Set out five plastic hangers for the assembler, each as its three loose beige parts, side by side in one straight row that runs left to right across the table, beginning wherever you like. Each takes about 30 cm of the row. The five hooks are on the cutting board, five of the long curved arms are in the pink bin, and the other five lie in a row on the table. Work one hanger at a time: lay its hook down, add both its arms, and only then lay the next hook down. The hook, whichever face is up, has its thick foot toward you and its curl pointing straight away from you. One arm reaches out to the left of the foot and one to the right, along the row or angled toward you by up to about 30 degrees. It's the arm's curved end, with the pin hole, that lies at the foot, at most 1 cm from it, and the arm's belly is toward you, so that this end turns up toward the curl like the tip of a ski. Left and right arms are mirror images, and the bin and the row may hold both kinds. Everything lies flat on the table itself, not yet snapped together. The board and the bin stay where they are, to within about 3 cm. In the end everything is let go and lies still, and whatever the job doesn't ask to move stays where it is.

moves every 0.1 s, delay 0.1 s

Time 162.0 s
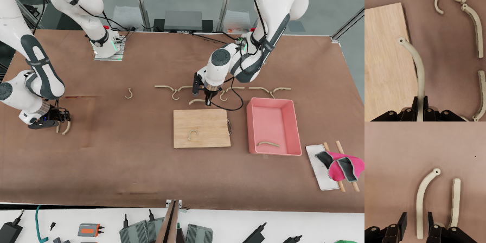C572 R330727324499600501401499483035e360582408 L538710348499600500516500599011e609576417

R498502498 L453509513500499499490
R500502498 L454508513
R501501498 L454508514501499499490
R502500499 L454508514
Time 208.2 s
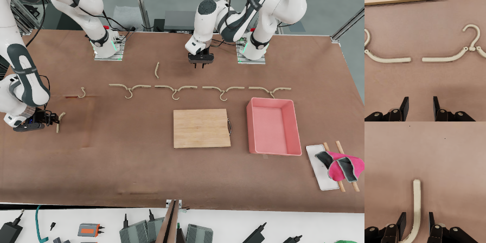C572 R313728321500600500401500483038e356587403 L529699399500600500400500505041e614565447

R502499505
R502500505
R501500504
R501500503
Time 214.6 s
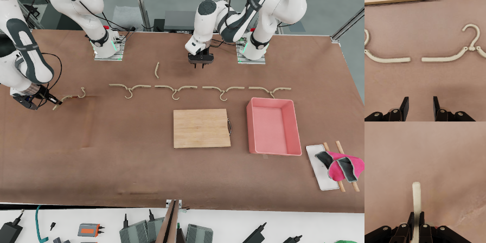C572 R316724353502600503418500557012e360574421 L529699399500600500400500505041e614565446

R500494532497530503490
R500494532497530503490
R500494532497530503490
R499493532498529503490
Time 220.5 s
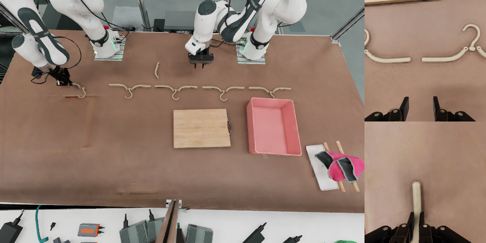C572 R318733391500600500503500600012e358569432 L529699399500600500400500505041e614565446

hold
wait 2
R500500499500501500530
R500500499500501500530
R500499499500501500530
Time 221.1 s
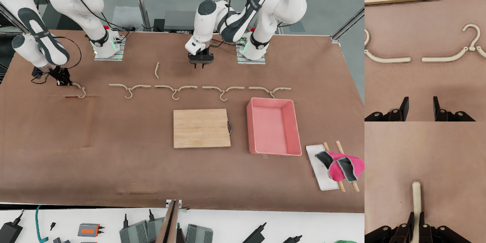C572 R318733391500600501503499600017e358569432 L529699399500600500400500505041e614565446

R500497499500501500520
R500495499500501500508
R500492499
R503485497500500500500
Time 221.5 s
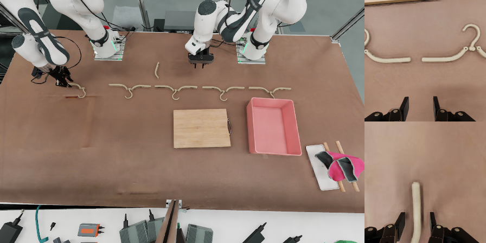C572 R318733391500600501504499600041e358569432 L529699399500600500400500505041e614565446

R508479495499499499500
R520472489498497498500
R531466485498494497500
R543468483498492496494
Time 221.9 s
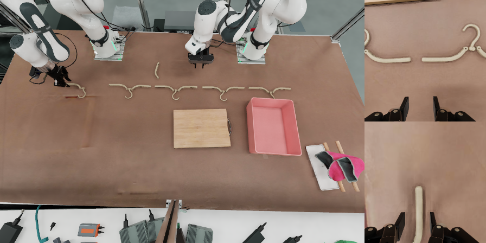C572 R317730389497600502501498600041e357568436 L529699399500600500400500505041e614565446

R550473482498490496494
R554480483498489496494
R556487485499488497500
R555492488500487498500
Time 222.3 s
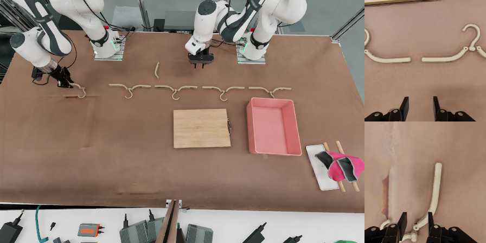C572 R329724383499600500490500600036e358565445 L529699399500600500400500505041e614565446

R554493490501487499500
R553493491501488499500
R553493492501488499500
R552493495501488499500
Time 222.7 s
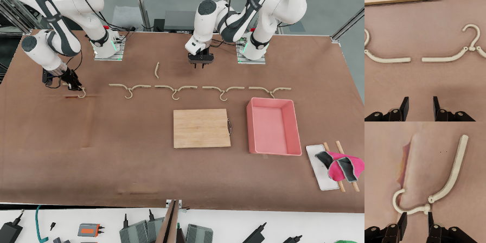C572 R343724378499600500476500597035e361565444 L529699399500600500400500505041e614565446

R553493497501488499500
R553493499501489499500
R553493501501489499500
R553492503501489499500
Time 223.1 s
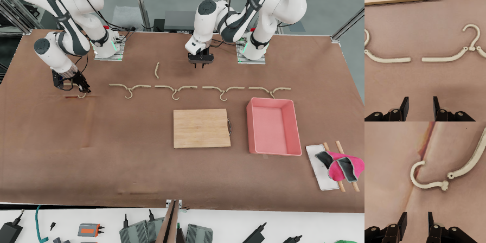C572 R357724375499600500463500593035e364565443 L529699399500600500400500505041e614565446

R553493504501489499500
R553493506501489499500
R552493508501490499500
R552493510501490499500
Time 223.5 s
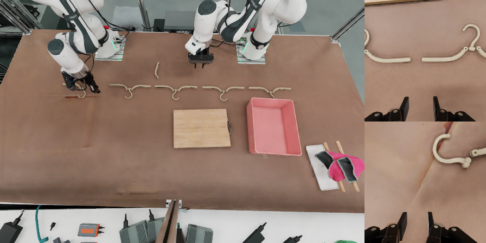C572 R372724375499600499451500587035e367565443 L529699399500600500400500505041e614565446

R552493511501490499500
R552494513501490499500
R551494514501490499500
R550494515501491499500
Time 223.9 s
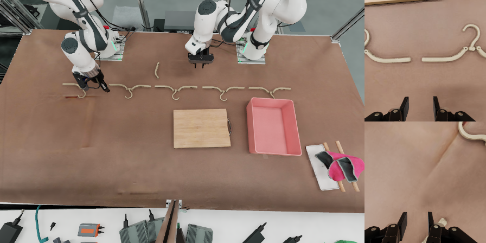C572 R387724376499600499440500580035e370565443 L529699399500600500400500505041e614565446

R549494516501491499500
R549494516501491499500
R549495517501490500500
R549495518501490500500
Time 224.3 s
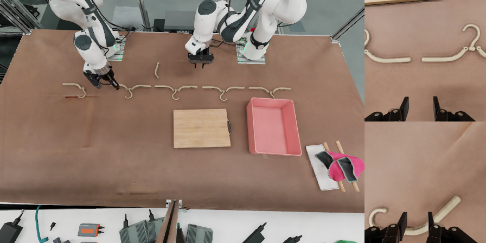C572 R400724380500600499431501572035e373565444 L529699399500600500400500505041e614565446

R548495518501490500500
R548495519502491500500
R547496519502491500500
R546497521502491501500
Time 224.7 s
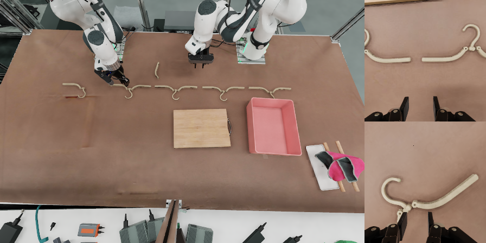C572 R414723386501600498422502563035e375565445 L529699399500600500400500505041e614565446

R545499523502490502500
R544500525502490502500
R543501527502490502500
R542501528503491502500
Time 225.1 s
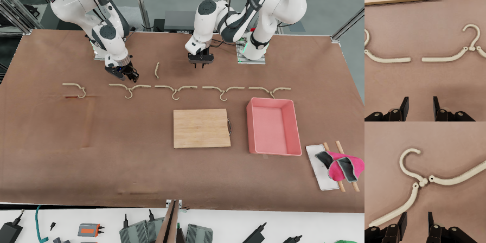C572 R427722392502600498415503552035e378565446 L529699399500600500400500505041e614565446

R542501529503491502500
R541501531503491502500
R540500532502490502500
R539501534502490503500
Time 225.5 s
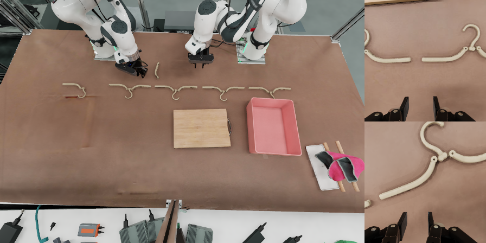C572 R438722400502600498409503542035e382565446 L529699399500600500400500505041e614565446

R538500535502490503500
R535502535502491503500
R531503532502492503500
R524504526501494503500
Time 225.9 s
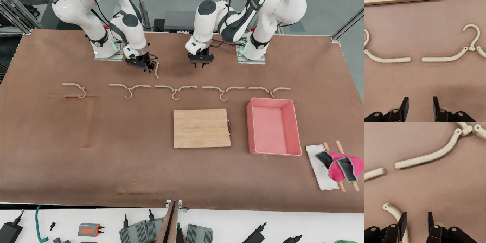C572 R449722410502600499405502530035e385566447 L529699399500600500400500505041e614565446

R519506522501495503500
R516507518501496503500
R514507515501497502500
R513507512500497502500
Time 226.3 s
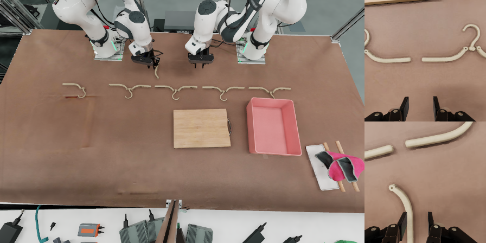C572 R454724417502600500403502524035e388567447 L529699399500600500400500505041e614565446

R511506509
R510505508
R510505507499499501500
R510506507499498501500
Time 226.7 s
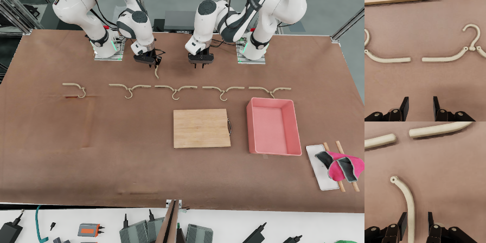C572 R456725420501600501402501522035e391567447 L529699399500600500400500505041e614565446

R510506507
R509506505
R508504503
R507503501
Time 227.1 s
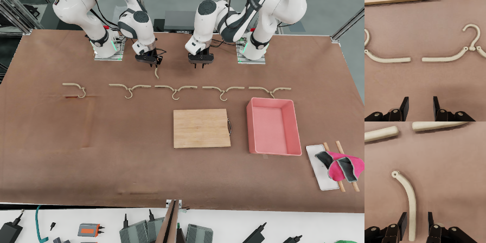C572 R457726422501600501402501520035e392568446 L529699399500600500400500505041e614565446

R506502501
R506501500
R505501500
R504501500
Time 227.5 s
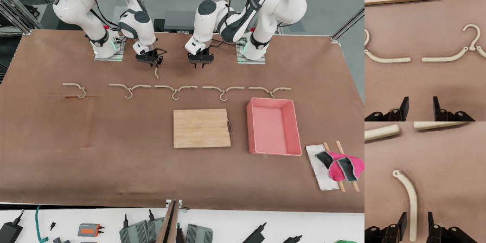C572 R458727422501600501402501520035e393568446 L529699399500600500400500505041e614565446

R502501500
hold
R499500498
R498499498
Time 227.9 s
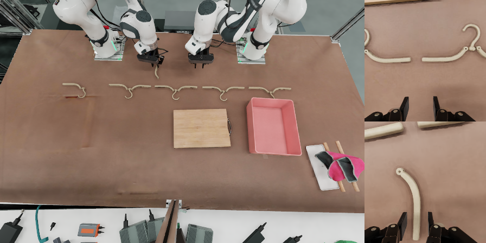C572 R459727423501600500402501520035e394569445 L529699399500600500400500505041e614565446

R498499499
R498499500
R498499501
hold
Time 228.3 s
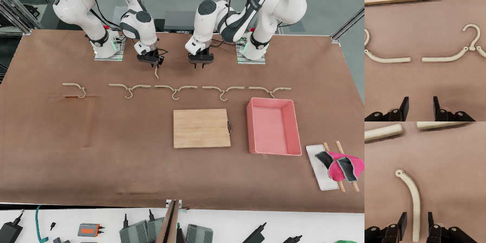C572 R459727422500600500402500520035e394569445 L529699399500600500400500505041e614565446

hold
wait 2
R501502498
R503505497500501500500
R503509496
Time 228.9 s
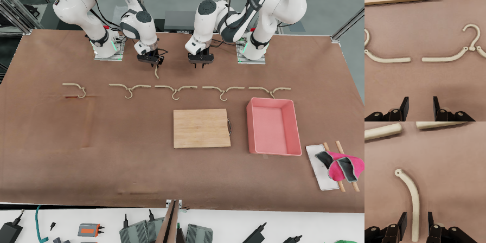C572 R459727422500600500402500520035e394569445 L529699399500600500400500505041e614565446

R503512497
R503512498
R503512500
R504512500
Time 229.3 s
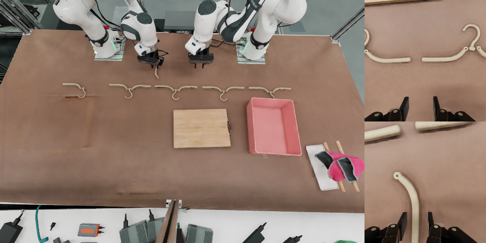C572 R458729421499600500402499521035e395569444 L529699399500600500400500505041e614565446

R504512500
R505512500
R505511500
R505510500
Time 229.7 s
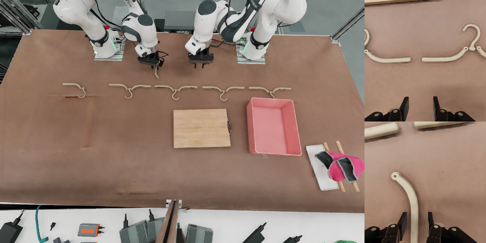C572 R458731421498600500402498521035e397570443 L529699399500600500400500505041e614565446

R505508500
R505506500
R505505500
R504504500
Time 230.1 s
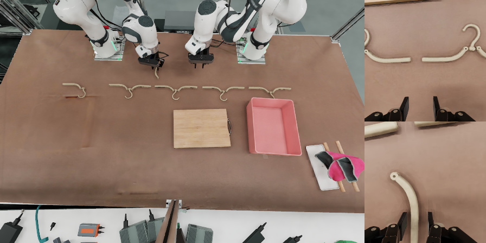C572 R459732421498600500402498521035e399571442 L529699399500600500400500505041e614565446

R503504500
R501503500
hold
hold
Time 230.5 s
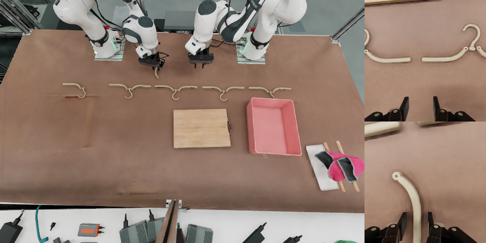C572 R459733421500600500402500521035e400572441 L529699399500600500400500505041e614565446

hold
hold
hold
R500499500500501500465
R500499500500501500465
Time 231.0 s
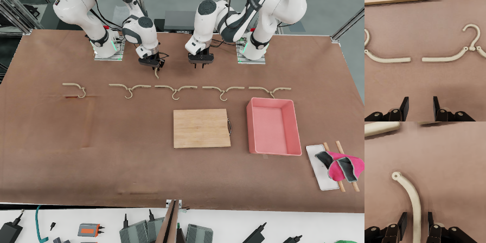C572 R459733421500600500402500521035e400572441 L529699399500600500400500505041e614565446

R500499500500501500466
R500499500500500500481
R500496500500500500489
R500493500500500500489
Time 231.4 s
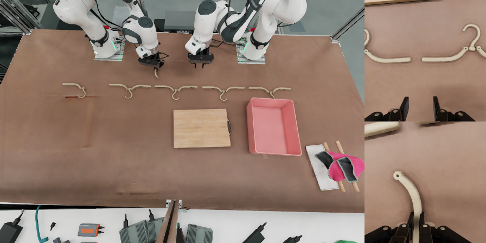C572 R460733421500600500402500522012e400572441 L529699399500600500400500505041e614565446

R498487498500501500489
R495480497
R487473491500505501490
R479466486501508502490
R468467480501513502490
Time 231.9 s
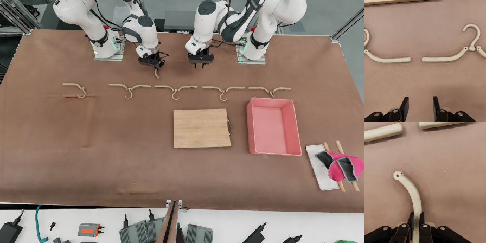C572 R460731420500600499403500523012e398571442 L529699399500600500400500505041e614565446

R460469476502515502490
R452478476502516502490
R449485478502516502490
R448489481502517502490
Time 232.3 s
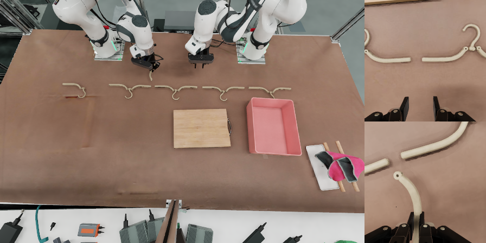C572 R452725411498600499407498537012e390568444 L529699399500600500400500505041e614565446

R448492483503517501490
R449492485503518501490
R449491486503518501490
R450491488503518501490
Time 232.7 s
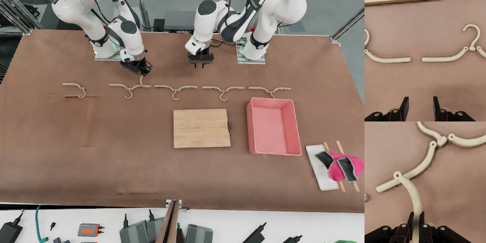C572 R439725403496600501414496551012e385566444 L529699399500600500400500505041e614565446

R450490489503519501490
R450490490503519501490
R449491491503519500490
R449491493503518500490
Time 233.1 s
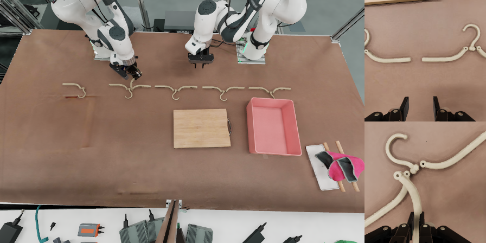C572 R426725396494600503424494565012e381566444 L529699399500600500400500505041e614565446

R449491494503518500490
R449491496503518500490
R450490497502518500490
R450491499502518500490
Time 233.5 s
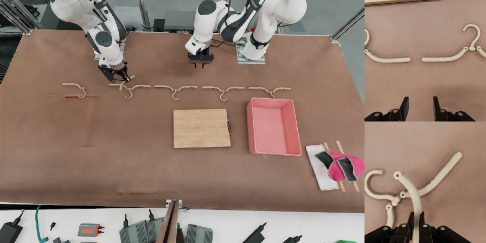C572 R412725391494600506437492577012e376565444 L529699399500600500400500505041e614565446

R449491500502518500490
R449491501502518500490
R449491502502518500490
R450491503502518500490
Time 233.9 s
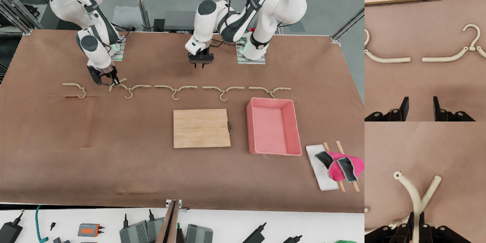C572 R398724388495599509453490588012e372565445 L529699399500600500400500505041e614565446

R451491505502518500490
R451491506503519500490
R452491507503519499490
R452492509502519499490
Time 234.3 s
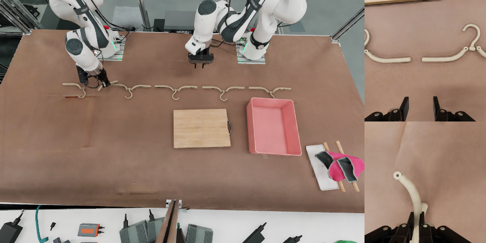C572 R384724386495599512470487595012e368565445 L529699399500600500400500505041e614565446

R455493509502518499490
R468493510502513499490
R474497511502511499490
R479500511501510499490
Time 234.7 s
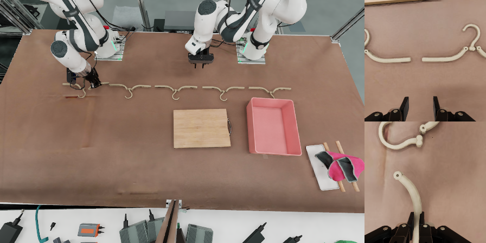C572 R370725386497599514487486598012e365565446 L529699399500600500400500505041e614565446

R481502510501509499490
R483506510501508499490
R486508509501506499490
R489510508501505499490
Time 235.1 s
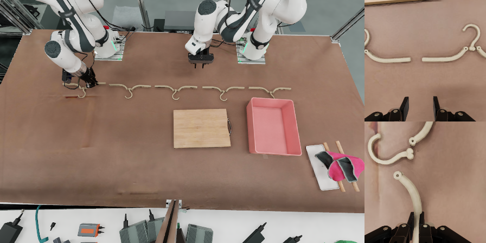C572 R365725387498599515495485599012e364565446 L529699399500600500400500505041e614565446

R492511507501504499490
R494512506501503499490
R495512506501503498490
R496511505501503498490
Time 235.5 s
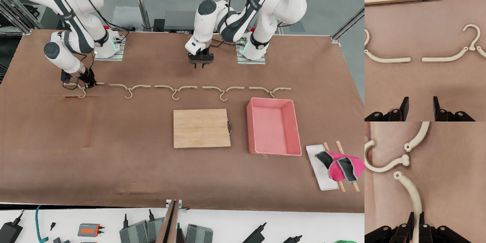C572 R363727388498599516498484599012e364565443 L529699399500600500400500505041e614565446

R496510504500503498490
R496509504
R498507503
R499505504
